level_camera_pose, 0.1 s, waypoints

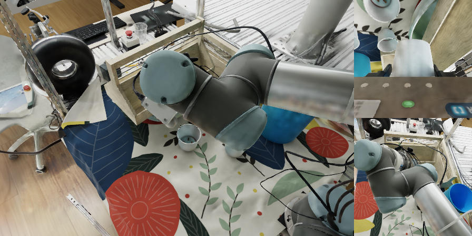R 53 472 471, 18 73 66, -78 -31 55, 79. Camera 705, 1 79 61, 100 -1 0
R513618368518573566422469555079

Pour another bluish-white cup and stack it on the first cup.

R511613373501576565422460548038
